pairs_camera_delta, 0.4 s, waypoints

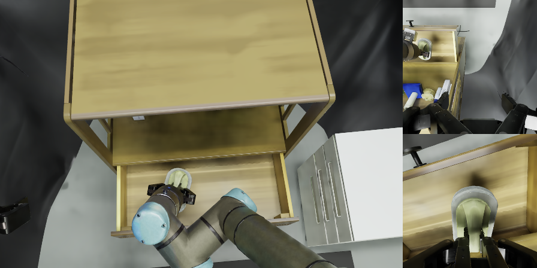R -74 155 987, 8 -9 99, -98 -19 6, 16. L -350 123 590, -3 -12 99, -100 7 -2, 87. Camera 1170, 0 -34 -94

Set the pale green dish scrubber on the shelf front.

R: position x=-7 y=-100 z=-14 rotation rx=+0.7 ry=+0.0 rz=+0.0 grip=-16
